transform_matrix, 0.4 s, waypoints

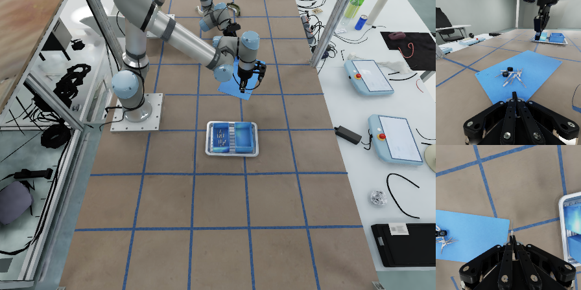R 557 -284 76, 0 0 -100, -25 -97 0, 4. L 554 42 16, 35 -75 -56, -90 -43 0, 0. Camera 419 -1112 993, 0 48 -88, 100 -1 0
right matrix: 0.967 -0.255 -0.002 0.557 -0.255 -0.967 -0.001 -0.284 -0.002 0.002 -1.000 0.076; gripper: 0.004
left matrix: 0.238 -0.904 0.355 0.554 -0.503 -0.427 -0.751 0.042 0.831 0.000 -0.556 0.016; gripper: 0.000

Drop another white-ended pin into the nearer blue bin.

right matrix: 0.637 -0.771 -0.003 0.492 -0.771 -0.637 -0.001 -0.448 -0.001 0.003 -1.000 0.080; gripper: 0.000
left matrix: 0.238 -0.904 0.355 0.554 -0.503 -0.428 -0.751 0.042 0.831 0.000 -0.557 0.016
